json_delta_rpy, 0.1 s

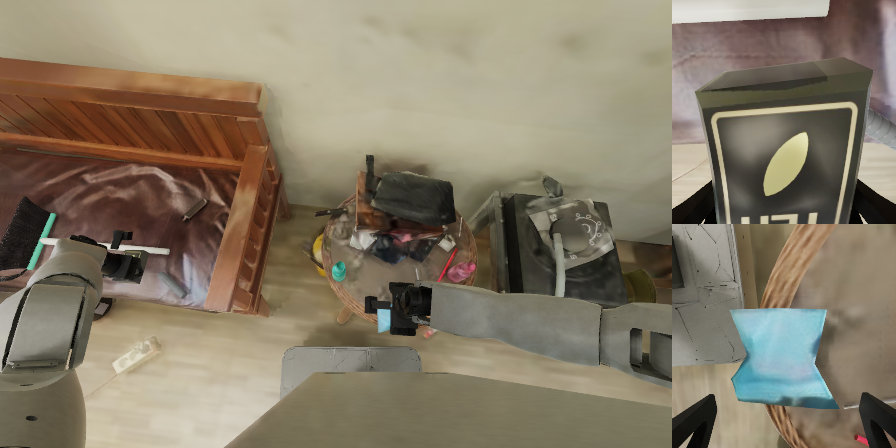R 274 -114 140, 1 8 -100, 100 -6 1, 89. L 389 680 115, 0 0 -100, -12 -99 0, 65. Base. Head 0 68. Camera 159 60 1101, 37 0 -93, 0 -100 0

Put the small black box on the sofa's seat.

{"right": {"position": {"x": -5.1, "y": 1.3, "z": -1.8}, "rotation": {"roll": 0.1, "pitch": 0.4, "yaw": 0.4}, "grip": 1.00}, "left": {"position": {"x": -1.9, "y": 5.0, "z": -5.2}, "rotation": {"roll": -0.2, "pitch": 0.1, "yaw": 0.2}, "grip": 0.54}}
